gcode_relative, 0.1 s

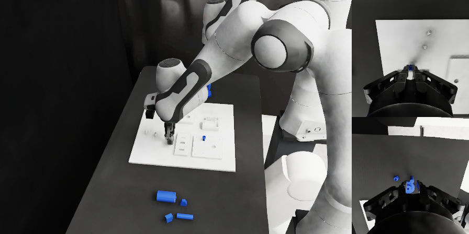R 375 -473 88, 0 1 -100, -100 -3 0, 32. L 493 -64 41, 0 0 -100, 4 -100 0, 12. Camera 345 798 880, 11 -76 -64, -99 -15 0

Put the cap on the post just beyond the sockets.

T1 G91 G1 X-0.3 Y0.1 Z-5.2
T2 G91 G1 X0.0 Y-0.1 Z0.7 A0.0 B0.0 C0.0 S27.0
